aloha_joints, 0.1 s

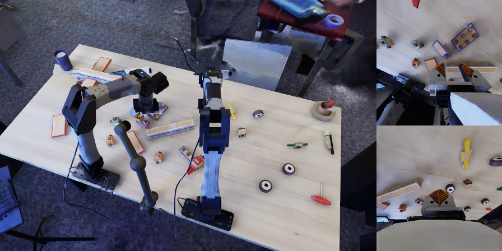R joints 17 121 108 -79 4 1, 381 -145 90, -2 -9 -100, 27 -96 8, 0. L joints -26 101 82 -72 -9 -56, 296 131 105, 7 15 -99, 49 -87 -10, 56. Camera -246 -248 1037, 51 17 -85, 32 -95 0
[-0.458, 1.757, 1.426, -1.248, -0.161, -0.973, 0.58, 0.299, 2.114, 1.881, -1.380, 0.068, 0.023, 0.00]

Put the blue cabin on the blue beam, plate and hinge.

[-0.466, 1.700, 1.426, -1.195, -0.078, -0.721, 0.60, 0.299, 2.114, 1.881, -1.380, 0.068, 0.023, 0.00]
